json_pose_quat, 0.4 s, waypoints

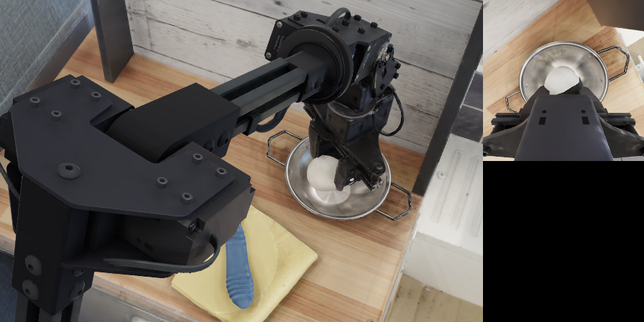R 364 -72 50, 1 0 -100, -56 -83 -1, 29. Camera 5 -141 605, 49 22 -84, 41 -91 0
{"arm": {"position": [0.364, -0.072, 0.050], "rotation": [0.003, -0.956, 0.293, -0.004], "gripper": 0.029}}

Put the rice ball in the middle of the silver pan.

{"arm": {"position": [0.366, -0.075, 0.029], "rotation": [0.006, -0.958, 0.288, -0.004], "gripper": 0.000}}
